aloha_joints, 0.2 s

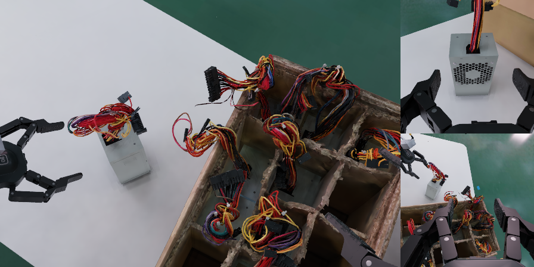R joints 158 -36 -83 74 -42 -85 32, 399 -58 637, 30 78 -55, 92 -8 38, 55. L joints -4 29 28 -57 -10 56 58, 356 327 162, 79 -46 -40, -50 -87 1, 95. Camera 255 -17 999, 28 21 -94, 59 -80 0
[-0.063, 0.503, 0.484, -0.988, -0.175, 0.979, 1.007, 1.00, 2.766, -0.627, -1.452, 1.299, -0.731, -1.479, 0.562, 0.58]

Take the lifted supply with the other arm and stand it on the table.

[-0.063, 0.500, 0.478, -0.988, -0.176, 0.975, 1.008, 1.00, 2.766, -0.627, -1.452, 1.299, -0.731, -1.479, 0.562, 0.59]
